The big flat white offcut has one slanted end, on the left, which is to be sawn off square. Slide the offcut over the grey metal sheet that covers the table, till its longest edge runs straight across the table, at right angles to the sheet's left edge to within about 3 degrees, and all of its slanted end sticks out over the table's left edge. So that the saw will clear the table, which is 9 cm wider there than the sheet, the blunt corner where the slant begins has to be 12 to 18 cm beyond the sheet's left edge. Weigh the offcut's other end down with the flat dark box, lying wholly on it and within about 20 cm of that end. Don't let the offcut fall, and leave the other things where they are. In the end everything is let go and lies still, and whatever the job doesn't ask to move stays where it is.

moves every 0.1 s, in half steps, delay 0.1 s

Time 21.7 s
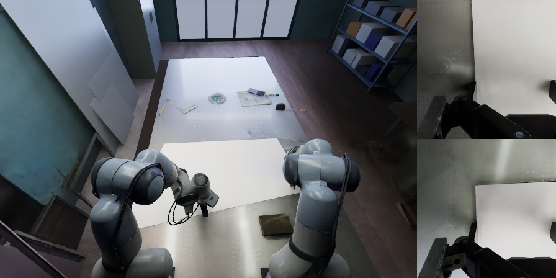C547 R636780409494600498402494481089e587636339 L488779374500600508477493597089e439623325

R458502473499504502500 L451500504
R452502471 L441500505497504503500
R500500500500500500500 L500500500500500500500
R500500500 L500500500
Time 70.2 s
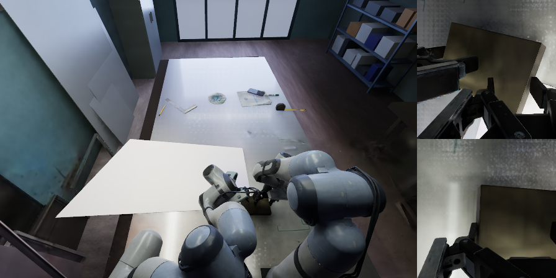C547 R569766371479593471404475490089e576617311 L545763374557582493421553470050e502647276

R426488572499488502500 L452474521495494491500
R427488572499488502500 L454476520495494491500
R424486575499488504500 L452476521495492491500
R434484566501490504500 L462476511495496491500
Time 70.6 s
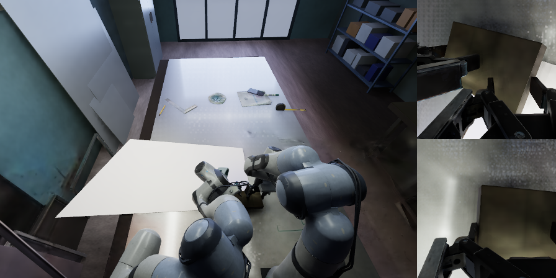C547 R561767379481593469404475484089e571619316 L537763380558582496423553465050e503647281

R427482572501488504500 L457476517495494491500
R420482576501486504500 L452478521495494491500
R433482564501490504500 L464480511498496492500
R433482564501490504500 L464480511498496492500
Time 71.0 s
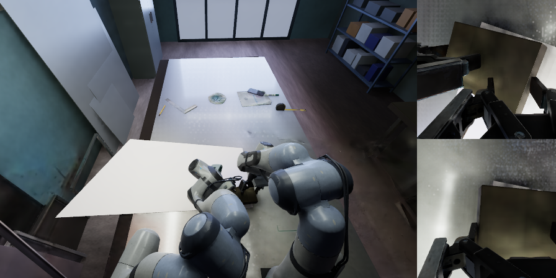C547 R553767387483593468406475478089e567623322 L528762387558581500426553460050e502647285

R433484562499490504500 L466482510498496492500
R433486562499490504500 L466486510496496493500
R435488561501490504500 L467490510496496493500
R441490555501492502500 L475492506496498493500
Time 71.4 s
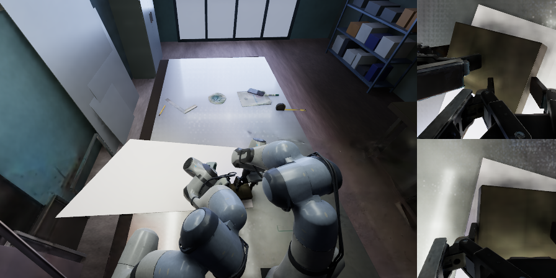C547 R547768392484593467407475474089e564626325 L523762391558581502427554457050e502647289

R449490546501494502500 L482494501498500492500
R461496537 L492504494498502494500
R469504528 L500516487498504494500
R476508524 L506528484498504494500
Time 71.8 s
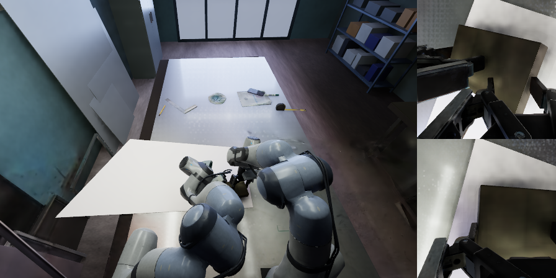C547 R542770396486593466408475471089e562629329 L519763394559581503429554455050e502647292

R480510523 L509534487498504494500
R490500528 L503526489500502494500
R499496532 L495518489500502494500
R511494536 L485508486502502493500
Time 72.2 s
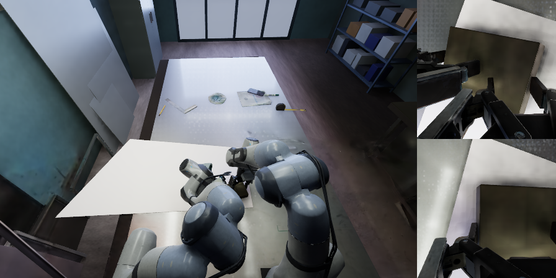C547 R542772396485592465407475472089e561631331 L519768392559581502428553455050e503648294

R522492539505498503500 L474506483502502493500
R534488544505498503500 L462502476
R546482549505498503500 L447498470
R555458552505496503500 L437476464
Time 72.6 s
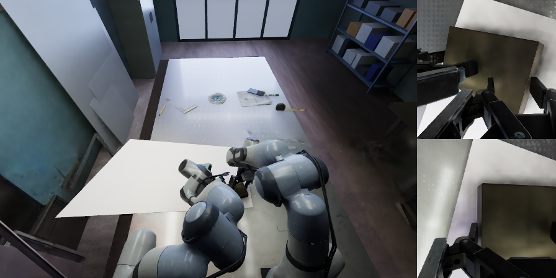C547 R543773397485592465407475473089e561631331 L518768392560580502429554455049e503649294

R562436553505496503500 L434450461
R568400553505494503500 L432414454499500496539
R573370549506494500500 L430388441498502499539e446418437
R576350544506492500500 L436378432495502497538e437410427
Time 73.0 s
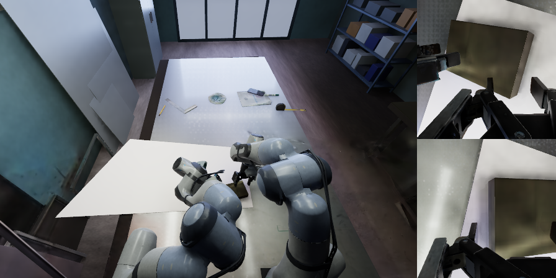C547 R547767401482592464407472475089e564630331 L511761394560580505429555457058e501647292

R566378532508492498500 L452414431493500496524
R565380529507492496500 L454426428490500495511
R561400523505492494500 L455448432488500495500
R559408522505494494500 L452452437487500498500
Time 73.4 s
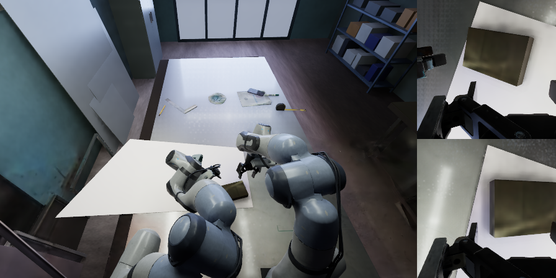C547 R552751404481592465408471474089e568625326 L507743392560580506429557459089e497639284

R552432522505494494500 L460474443489500497500
R548452521506496492500 L468496447489500497500
R545468518506496492500 L473514450489500499500
R542474517504496493500 L473522450487500500500
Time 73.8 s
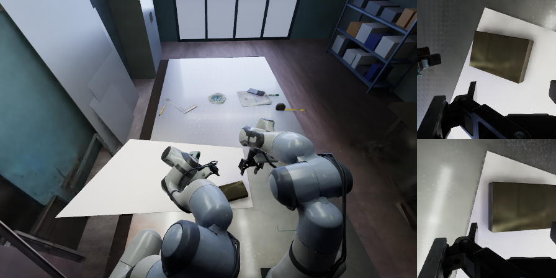C547 R553745405480592465408470473089e570624324 L505736390561579506429557459089e494637280

R542474515504496493500 L473520452487500500500
R542474515504496493500 L471520452487498500500
R534476515505496494500 L477516459491498497500
R522480510 L487508470493498496500
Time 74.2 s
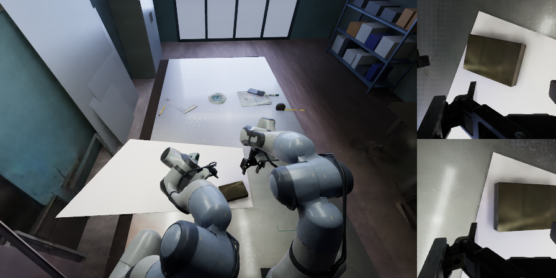C547 R558743406483592466408473472089e570623323 L502738386560580503429555456089e493636280

R509488503 L495502485
R502496499
L500498506
R498506499 L498500509
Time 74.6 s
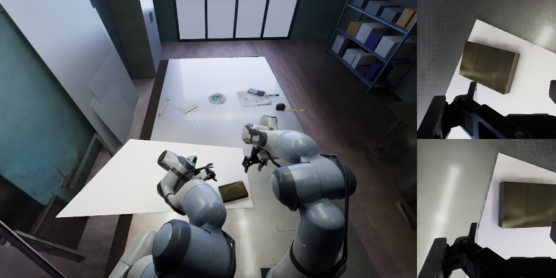C547 R559741407484593467408474472089e571623322 L501738383562578501431556454089e491633280

R498506499 L498502509
R498506499 L498502509
R498506499 L500502508
R498506499 L500502506
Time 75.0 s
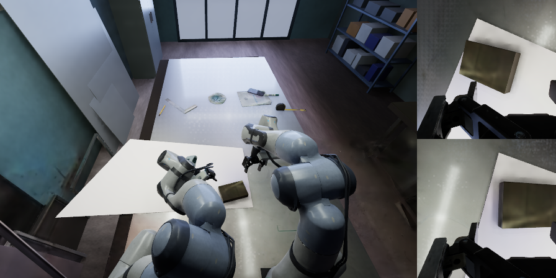C547 R559741407484593467408474471089e570623322 L501738384562578501431556454089e491633280

R499506498 L499502504
R500504500 L499504502
L499504502
L498504501
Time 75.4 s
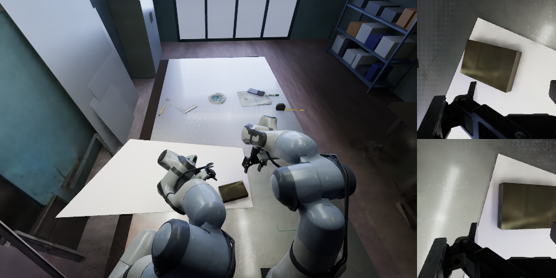C547 R559741406484593466408473471089e570623322 L502738384562579502430556455089e491633280

L498504501
L496504501
L496502501
L497502503
L497502503
L497502503
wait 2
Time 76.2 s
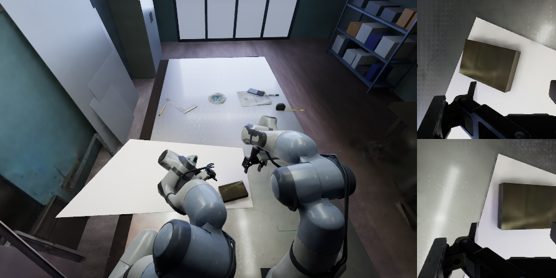C547 R559741406484593466408473471089e570623322 L501739384561579502430555455089e491633280

hold
hold
hold
hold
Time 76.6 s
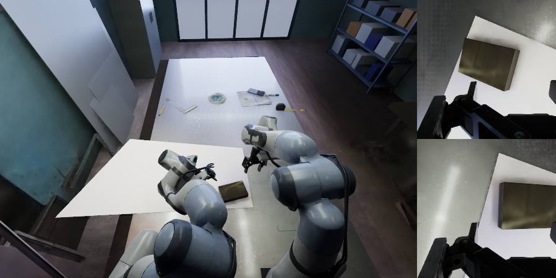C547 R559741407484593466408474471089e570623323 L501739385561579502430555455089e492634280

hold
hold
hold
hold
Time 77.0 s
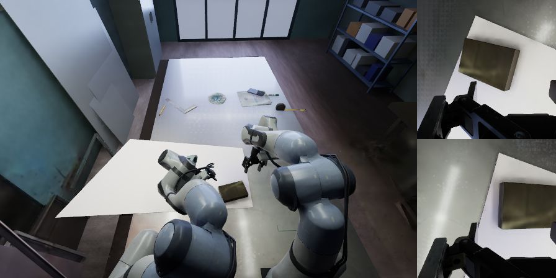C547 R559741407484593466408474471089e570623323 L501739385561579502430555455089e492634280

done
